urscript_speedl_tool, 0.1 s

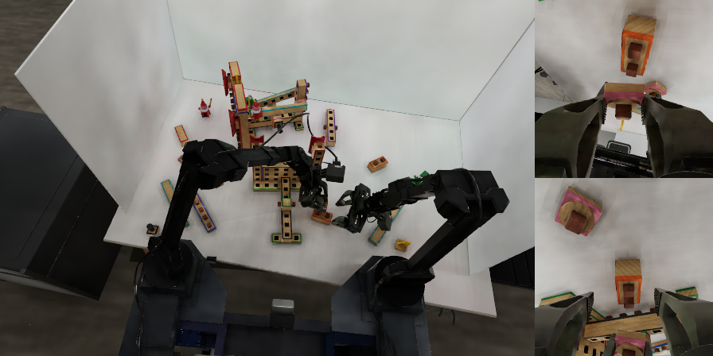R 228 934 409, -48 86 17, -37 -2 -93, 61. L 181 899 422, 48 81 -34, 29 22 93, 31. Camera 996, 1 87 50, 100 -1 0

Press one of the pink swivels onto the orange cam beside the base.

speedl(in_tool([0.000, 0.000, 0.000, 0.00, 0.00, 0.00]), a=5) # right
rq_move(22) # right
speedl(in_tool([0.006, 0.010, 0.019, 0.01, 0.00, 0.03]), a=5) # left
rq_move(255) # left
